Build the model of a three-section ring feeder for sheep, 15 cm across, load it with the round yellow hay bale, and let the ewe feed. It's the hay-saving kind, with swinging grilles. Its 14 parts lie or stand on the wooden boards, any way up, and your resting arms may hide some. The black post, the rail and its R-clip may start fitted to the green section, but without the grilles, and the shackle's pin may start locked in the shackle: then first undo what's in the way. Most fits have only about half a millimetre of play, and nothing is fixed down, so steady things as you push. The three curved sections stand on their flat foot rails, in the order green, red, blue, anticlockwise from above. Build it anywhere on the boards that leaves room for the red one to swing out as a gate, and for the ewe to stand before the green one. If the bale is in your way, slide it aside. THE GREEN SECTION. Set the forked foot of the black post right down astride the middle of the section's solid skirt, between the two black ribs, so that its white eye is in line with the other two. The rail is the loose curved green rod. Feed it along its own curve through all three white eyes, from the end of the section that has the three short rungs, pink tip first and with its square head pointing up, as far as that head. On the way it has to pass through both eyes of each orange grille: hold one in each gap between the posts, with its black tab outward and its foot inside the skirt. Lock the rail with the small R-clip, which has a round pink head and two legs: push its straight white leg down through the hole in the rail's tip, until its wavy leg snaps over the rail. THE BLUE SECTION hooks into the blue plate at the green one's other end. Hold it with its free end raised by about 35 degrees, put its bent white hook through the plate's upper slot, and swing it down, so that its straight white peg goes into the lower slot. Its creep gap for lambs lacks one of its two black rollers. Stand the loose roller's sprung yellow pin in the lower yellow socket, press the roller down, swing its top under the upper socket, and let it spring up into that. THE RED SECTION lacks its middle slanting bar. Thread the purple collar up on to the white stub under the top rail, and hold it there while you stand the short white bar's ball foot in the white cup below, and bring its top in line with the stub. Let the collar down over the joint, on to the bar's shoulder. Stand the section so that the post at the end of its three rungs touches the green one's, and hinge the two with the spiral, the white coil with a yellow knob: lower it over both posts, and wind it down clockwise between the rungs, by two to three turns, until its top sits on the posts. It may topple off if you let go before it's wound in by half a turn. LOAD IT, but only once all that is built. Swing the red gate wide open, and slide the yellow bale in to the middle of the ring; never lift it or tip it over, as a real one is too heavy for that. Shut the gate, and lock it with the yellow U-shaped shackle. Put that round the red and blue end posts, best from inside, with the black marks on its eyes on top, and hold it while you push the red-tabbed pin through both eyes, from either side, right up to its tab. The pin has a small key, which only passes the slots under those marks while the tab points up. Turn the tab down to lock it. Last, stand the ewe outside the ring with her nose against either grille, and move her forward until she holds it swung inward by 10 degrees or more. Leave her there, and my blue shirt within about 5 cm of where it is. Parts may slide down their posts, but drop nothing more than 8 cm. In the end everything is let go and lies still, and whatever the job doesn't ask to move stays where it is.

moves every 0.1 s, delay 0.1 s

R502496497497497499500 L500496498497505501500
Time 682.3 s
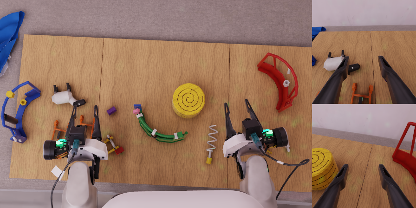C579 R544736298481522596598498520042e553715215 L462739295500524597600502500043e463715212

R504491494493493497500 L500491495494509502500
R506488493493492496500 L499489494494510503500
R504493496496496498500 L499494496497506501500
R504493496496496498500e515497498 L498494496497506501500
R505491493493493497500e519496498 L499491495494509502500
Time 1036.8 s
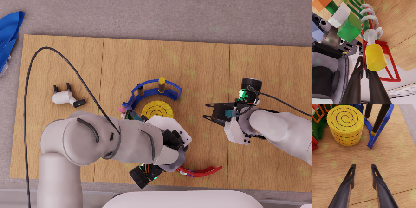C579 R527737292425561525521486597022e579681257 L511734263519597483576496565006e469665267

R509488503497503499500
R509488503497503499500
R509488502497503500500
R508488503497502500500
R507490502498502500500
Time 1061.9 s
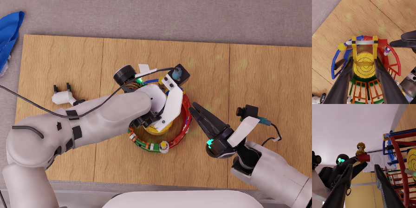C579 R519720292431498572484598487031e580701238 L508719297540586531564498423029e452670264

hold
hold
hold
hold
R498500501
R496500502499500501500
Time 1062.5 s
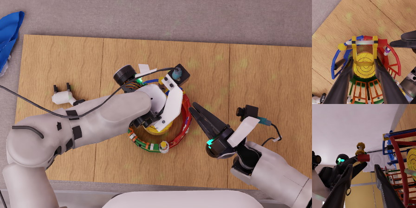C579 R519720292431498572484598487031e580702238 L508719297540586531564498423029e452670264

R495499503
R496498503499500501500
R496499503e494508494
R497499503499500501500e493509492
R498500502
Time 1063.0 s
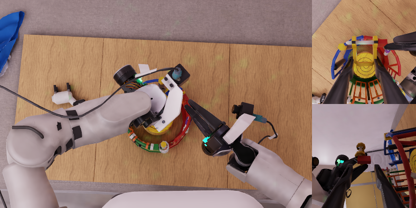C579 R517719293431498572483598486031e577703238 L508719297540586531564498423029e452670264

R497500502499500501500
R497500502
R497499503499500501500
R498499502e493507493
R498499502e492509491
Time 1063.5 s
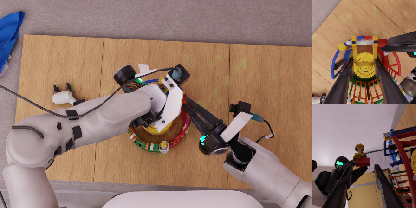C579 R516719294431499572482597484031e576705237 L508719297540586531564498423029e452670264

R499501502
R498500502
R497499502
R497499503
R498500503e492506495
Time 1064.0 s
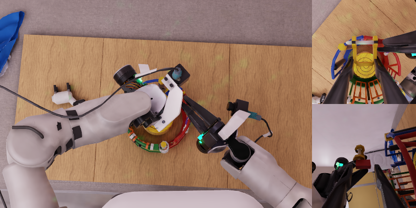C579 R515720295431499572481597484031e573707235 L508719297540586531564498423029e452670264

R499500501500500501469e493506494
R501500500499501501469
R500500500500500500482
R500500500500500500482
R500500500500500500482
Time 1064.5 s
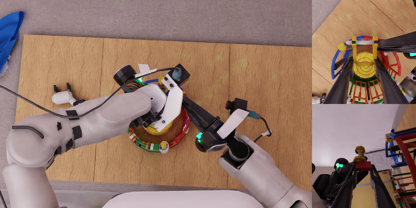C579 R514719296431499572481597484018e571709234 L508719297540586531564498423029e453670264

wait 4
R501500500505500493490
R501500500509500487490
R501500501510500484490
R500500501510500484490
R500500501511500484490
R501501500512499485490
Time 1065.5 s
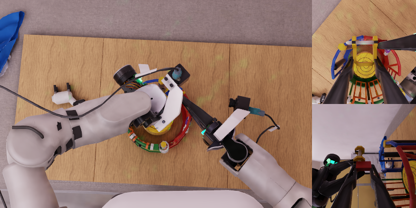C579 R514719296431503573505600500018e573707236 L508719297540586531564498423029e453670264

R501501500512499485490
R501501500512500485490
R500501501511500485490
R500501501511499485490
R501501500512499484490
